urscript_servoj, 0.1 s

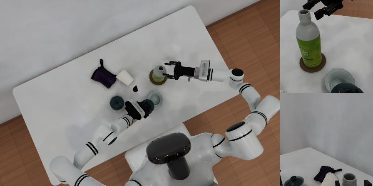R joints 3 87 -114 -60 152 57 -118, 378 -199 200, 60 76 -25, 79 -62 0, 49. L joints -41 -88 153 100 -55 -28 5, 267 -33 132, 15 -66 -74, -98 -22 0, 26. Camera 180 49 1402, 13 -6 -99, -46 -89 0
servoj([0.0505, 1.5199, -1.9850, -1.0552, 2.6568, 0.9898, -2.0562]) # right
rq_move(53) # right
servoj([-0.7224, -1.5347, 2.6651, 1.7415, -0.9629, -0.4901, 0.0827]) # left
rq_move(150) # left

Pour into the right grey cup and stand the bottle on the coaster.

servoj([0.0050, 1.4774, -1.9663, -1.0566, 2.6721, 1.0545, -2.0660]) # right
rq_move(50) # right
servoj([-0.7800, -1.6349, 2.6427, 1.6587, -0.9390, -0.5292, 0.0494]) # left
rq_move(195) # left
